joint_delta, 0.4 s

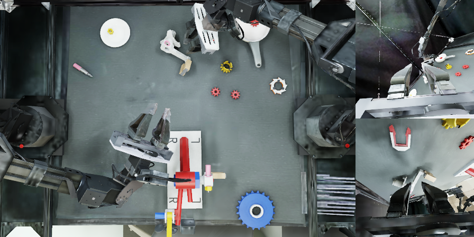R joints -43 29 -2 34 60 114, 251 -27 61, -27 41 -87, -96 -18 22, 28. L joints -26 14 24 99 94 -90, 32 42 272, 86 -48 17, -29 -74 -61, 27. Camera -21 -3 832, 6 1 -100, 0 -100 -1

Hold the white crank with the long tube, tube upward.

R496496509558485718499 L500500500500500500501
